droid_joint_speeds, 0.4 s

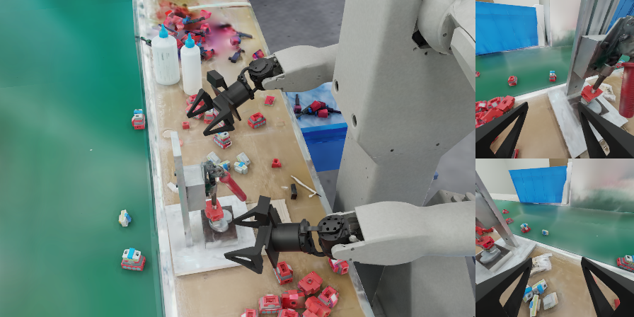R joints 30 -14 0 123 -9 -21 17, 439 -181 144, 86 39 -32, 40 -92 -4, 79. L joints -35 14 1 -125 8 18 17, 413 190 143, 88 -37 -31, -38 -92 2, 82. Camera 523 835 1027, -13 -70 -71, -98 18 0

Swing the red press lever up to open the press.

[-0.19, -0.29, 0.14, -0.19, -0.10, 0.18, 0.50, 0.21, 0.01, 0.26, -0.08, 0.08, 0.10, -0.29, 0.45, 0.15]
